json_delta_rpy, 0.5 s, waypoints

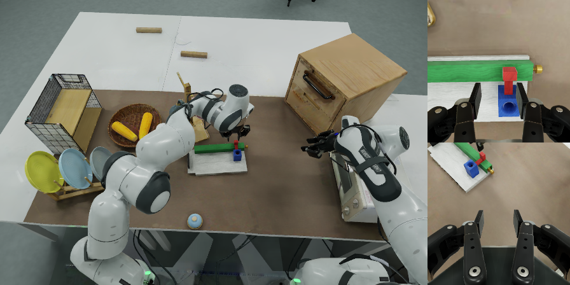R 463 -318 252, 40 53 -75, 80 -60 0, 44. L 580 -33 109, 7 0 -100, 10 -99 0, 45. Camera -119 21 1126, 55 3 -83, 5 -100 -1

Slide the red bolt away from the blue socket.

{"right": {"position": {"x": -0.7, "y": 0.5, "z": -0.3}, "rotation": {"roll": 0.4, "pitch": -0.5, "yaw": -0.2}, "grip": 0.52}, "left": {"position": {"x": 11.2, "y": -10.2, "z": -4.6}, "rotation": {"roll": 0.5, "pitch": -1.6, "yaw": 0.5}}}
